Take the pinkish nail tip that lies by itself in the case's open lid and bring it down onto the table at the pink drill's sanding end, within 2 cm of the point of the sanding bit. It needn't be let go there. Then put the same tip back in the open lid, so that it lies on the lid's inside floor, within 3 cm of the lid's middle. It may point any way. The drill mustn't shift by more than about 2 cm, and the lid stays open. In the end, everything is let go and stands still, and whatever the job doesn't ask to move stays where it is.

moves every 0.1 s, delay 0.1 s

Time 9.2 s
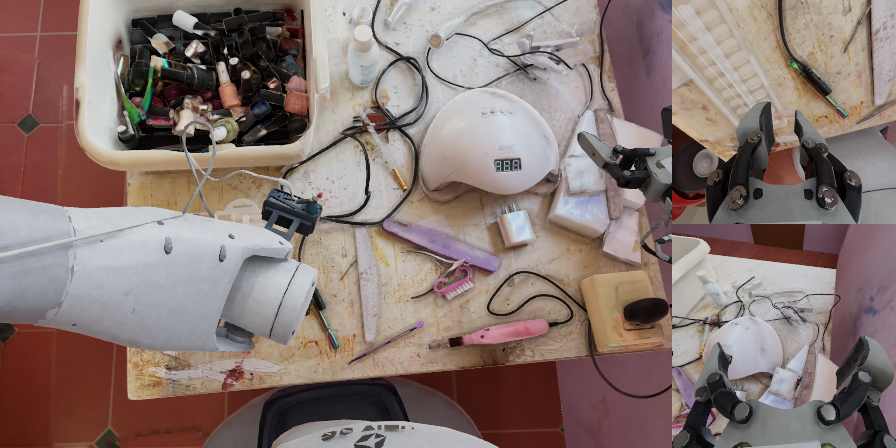C574 R589667331469528591595501532127e607682202 L486703280500599513591505459022e436579266

L535498490498517501500
L535499490498517501500
L535499490497518501500
L536499490497518501500
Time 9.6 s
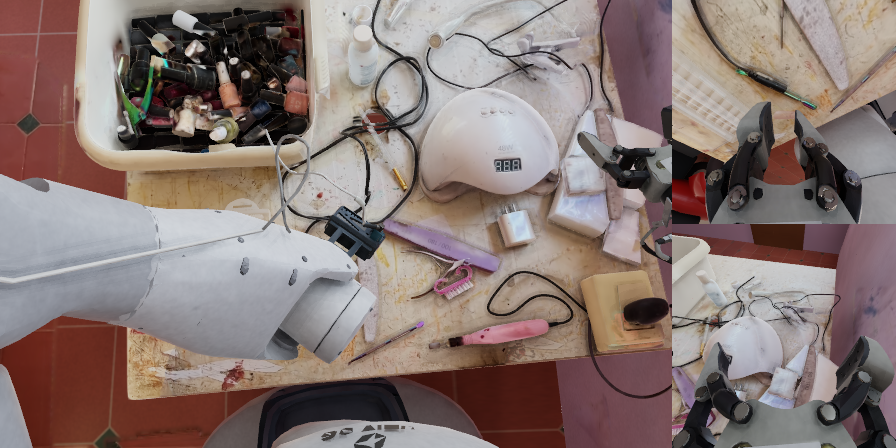C574 R589667331469528591595501532127e607682202 L499703274501600507578504437022e449579268

L535499491498517501500e526507503
L536499490498518501500e524509503
L537500487497517501500
L537501488497517501500
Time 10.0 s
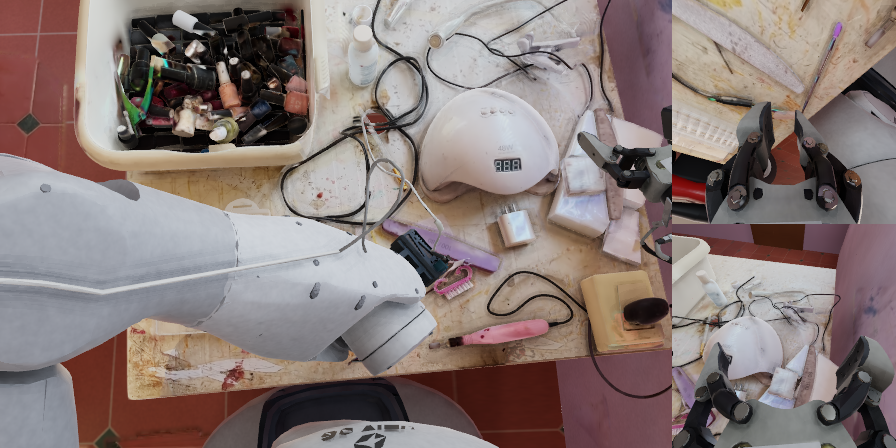C574 R589667331469528591595501532127e607682202 L513703269499600503559503420022e460581268

L534502490498516500500
L522502495499510500500e509514504
L517503495499506500500e503518507
L519504494498504499500
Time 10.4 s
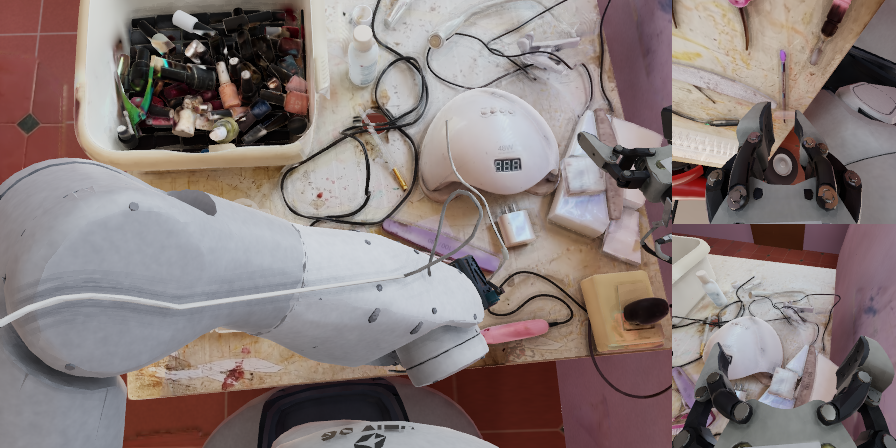C574 R589667331469528591595501532127e607682202 L522704265498600501545501411022e469584268

L519504494499504499500
L515503496500504500500
L509502498e499514505
L508502499e495516507
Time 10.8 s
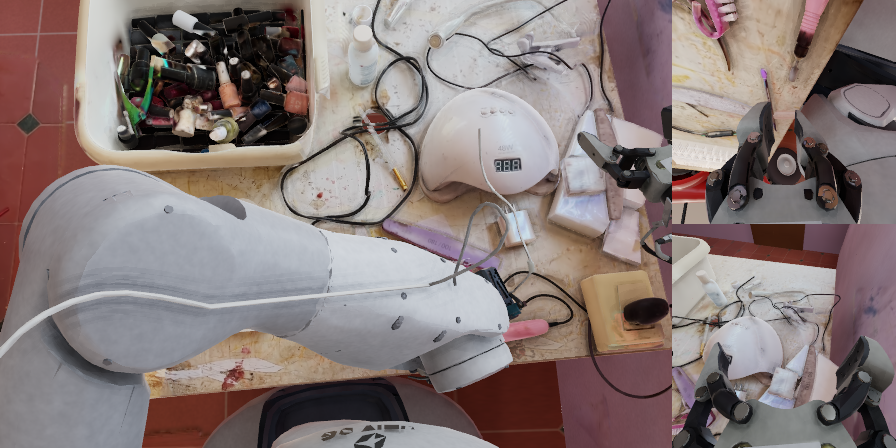C574 R589667331469528591595501532127e607682202 L527705263497600501540502408022e471588269

L509502497
L509502498
L507502499
L507502499e497513504
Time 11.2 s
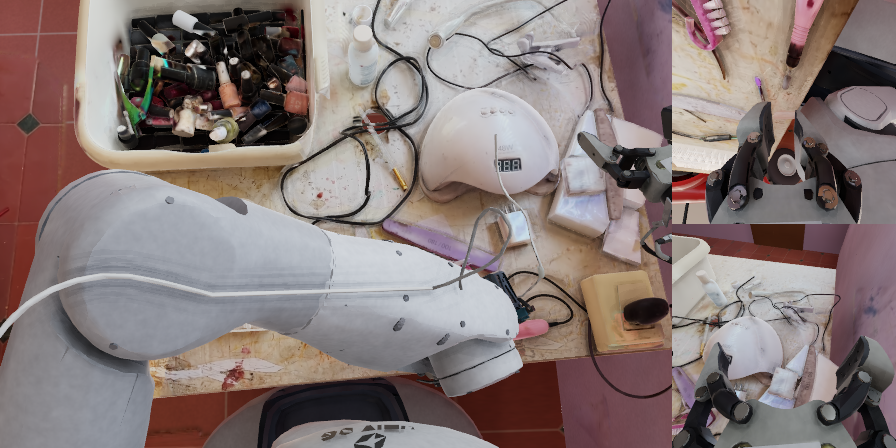C574 R589667331469528591595501532127e607682202 L529706262498600500540501408022e471593270

L507502499e496516505
L507501497
L504500500
L502500502
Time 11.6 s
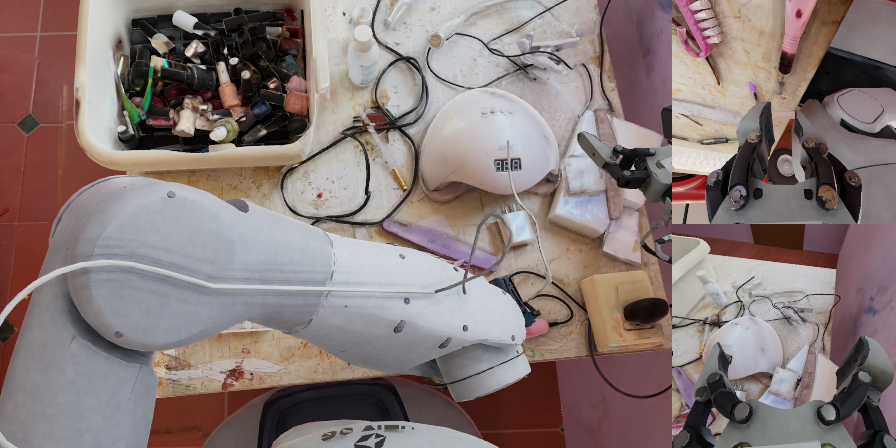C574 R589667331469528591595501532127e607682202 L531707261498600500540500408022e471596271

L501500502
L501500502
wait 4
L500502501
L500505501
L500505500
L500505500e495512504
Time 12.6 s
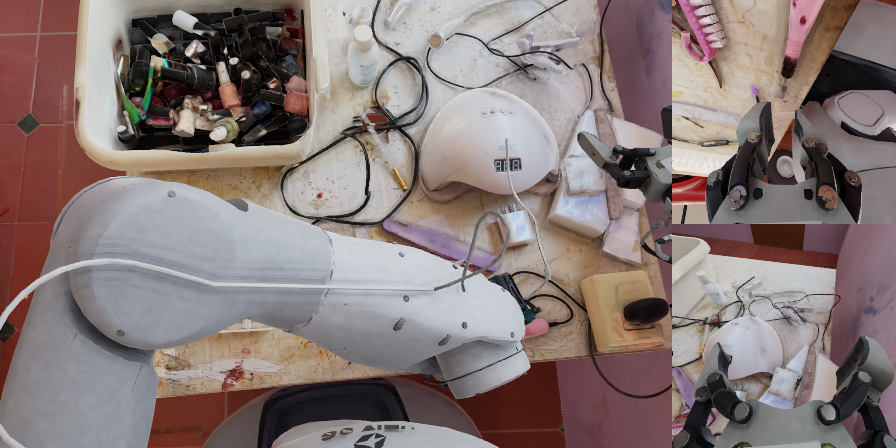C574 R589667331469528591595501532127e607682202 L531708262498600500541500409022e470598272

L500506501e494515504
L500505499
L501505500
L501506501
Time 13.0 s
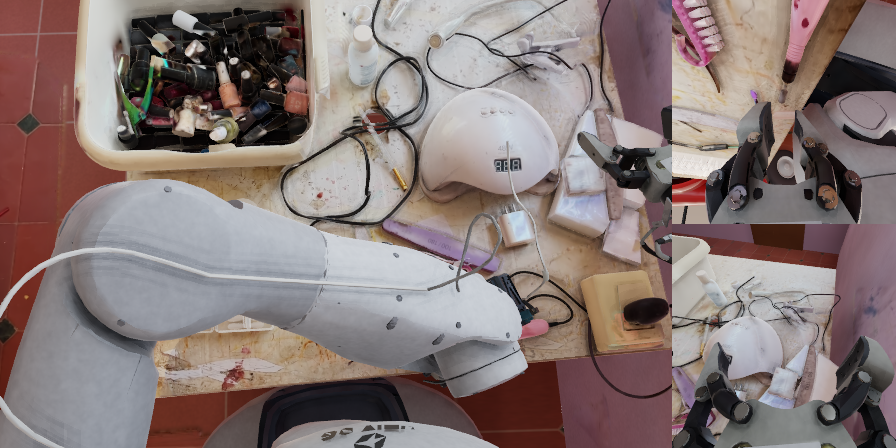C574 R589667331469528591595501532127e607682202 L531710263498600500541500409022e469602273

L501505500e497512502
L501505499e495513503
L502504498
L501503500
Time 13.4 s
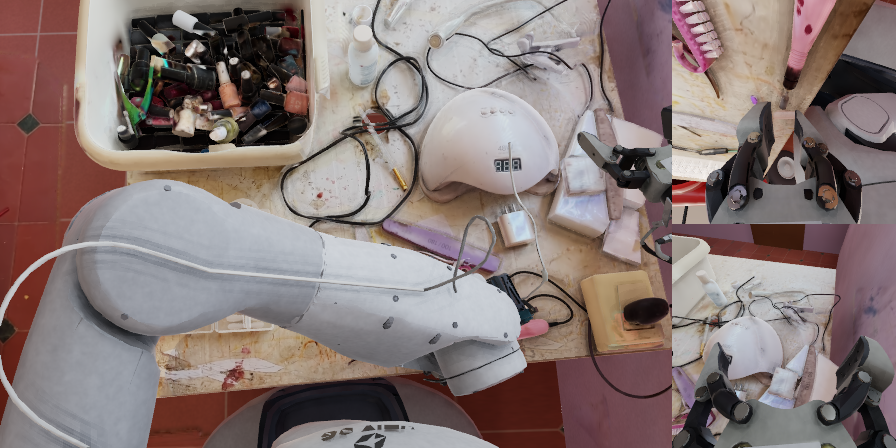C574 R589667331469528591595501532127e607682202 L532712263498600500541501409022e469605273

L501503500
L501504499
L500504499e496511502
L500503499e494513502
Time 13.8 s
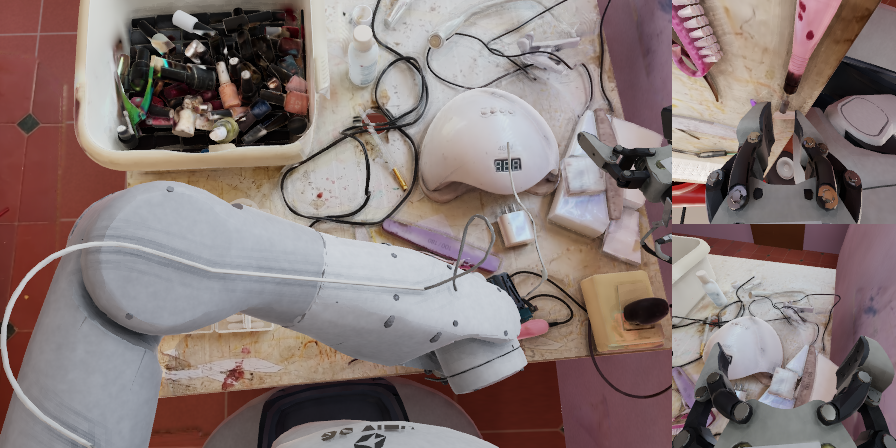C574 R589667331469528591595501532127e607682202 L532713263498600501540501408022e468606273

L501503498
L501503499
L500503500
L500503499
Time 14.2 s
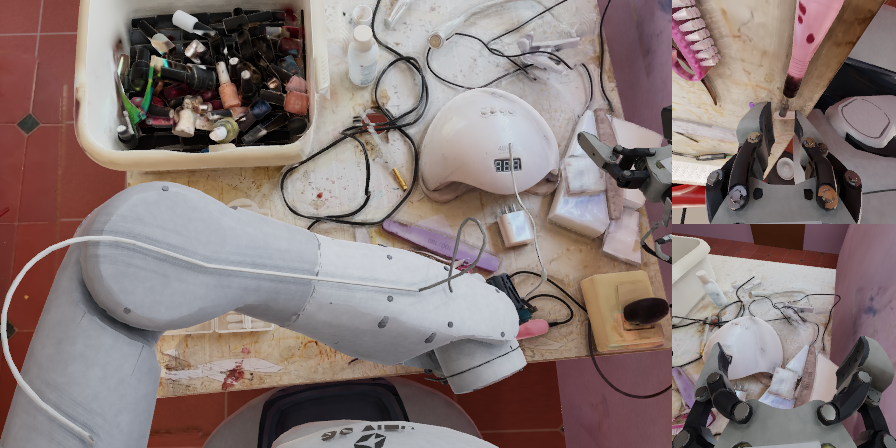C574 R589667331469528591595501532127e607682202 L532714263498600500541500409022e467610274

L500503499e496509501
L500500500
hold
L500499500
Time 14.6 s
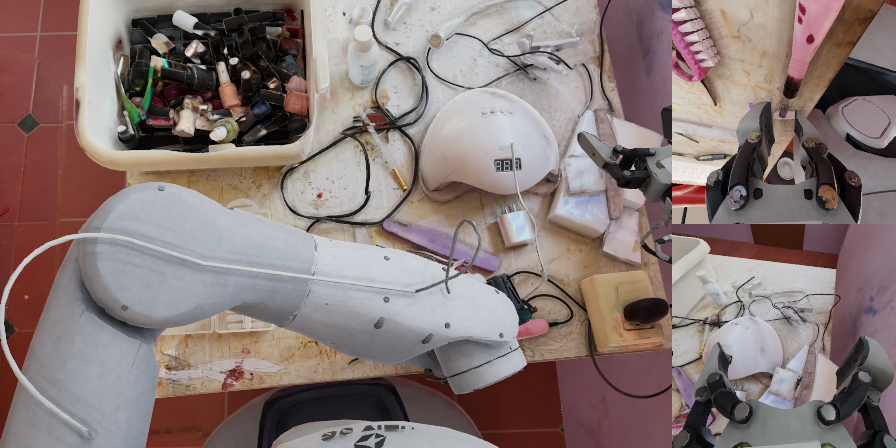C574 R589667331469528591595501532127e607682202 L532714263498600500541501409022e466611274

hold
L496490501
L492480502
L479473505501502500500
L466471508501504500500
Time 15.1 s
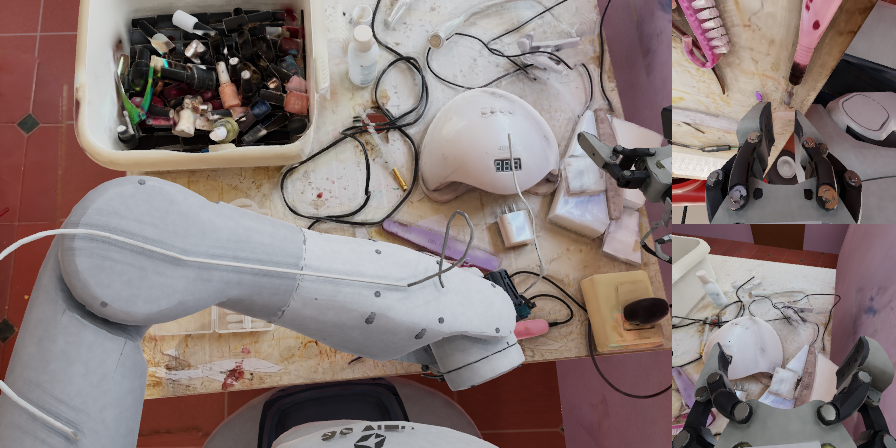C574 R589667331469528591595501532127e607682202 L529707264498600500540501408022e460607275

L461482510500504499500e457487502
L463493510500504499500e459495500
L467499505499504500500
L466500505500504500500
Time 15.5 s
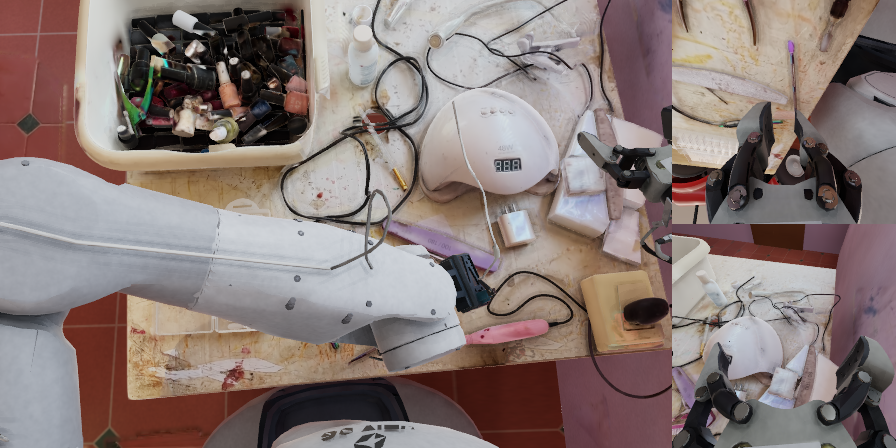C574 R589667331469528591595501532127e607682202 L514702269499600500535501406022e446602275

L465500508500504499500
L465500508500504499500
L465500508500504500500
L464500507500504500500e465499489
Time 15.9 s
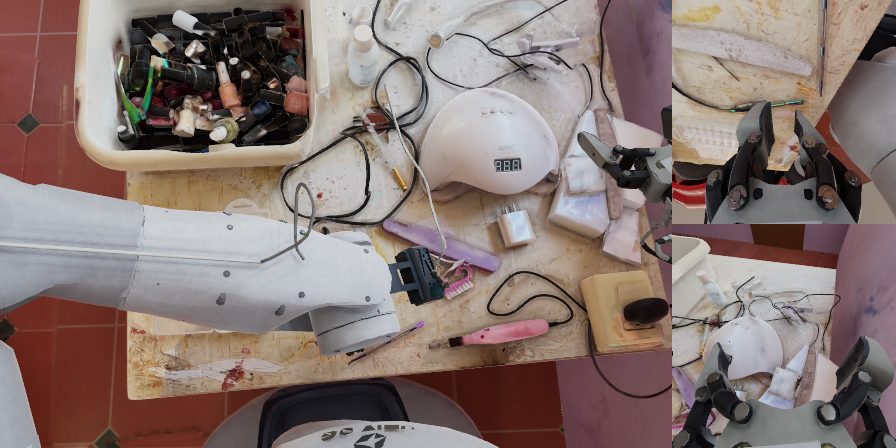C574 R589667331469528591595501532127e607682202 L501702273501600501529501404022e433599272

L466500508500503500500e465501488
L467500505499503499500
L465500506500504499500
L466500507500503499500
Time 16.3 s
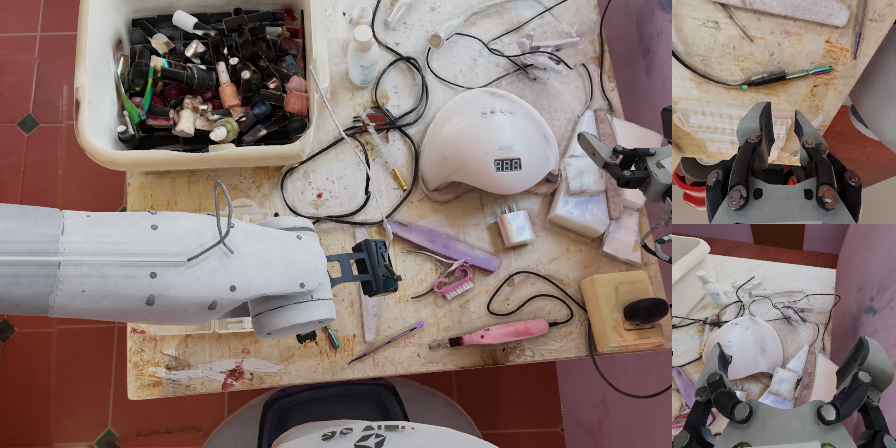C574 R589667331469528591595501532127e607682202 L487702277502600502524501403022e420598267

L466500507500503500500
L465500508500504500500
L467500507500503499500e471502480
L467501508500503499500e471505479
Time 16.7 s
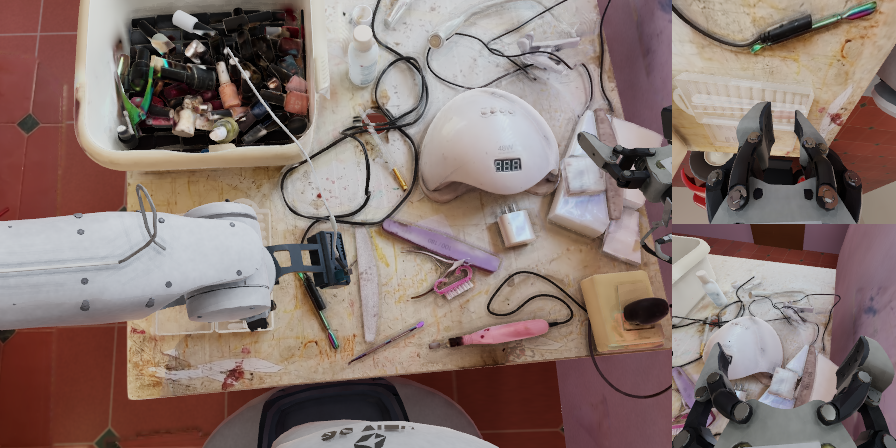C574 R589667331469528591595501532127e607682202 L473702281503600502518502402022e409596260

L466503506499503499500
L468503507499503499500
L472505507
L478506507
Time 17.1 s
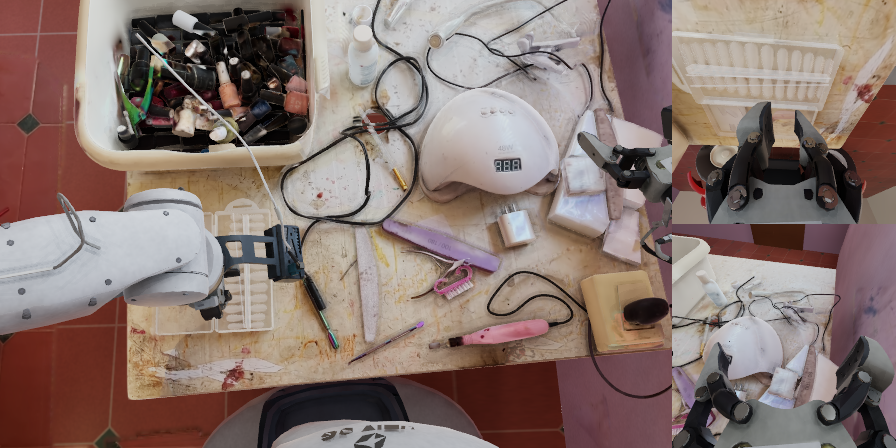C574 R589667331469528591595501532127e607682202 L461704284504600501514501401022e400598253

L482507504500501500500
L485506503e491507491
L488505501e492507493
L492504501
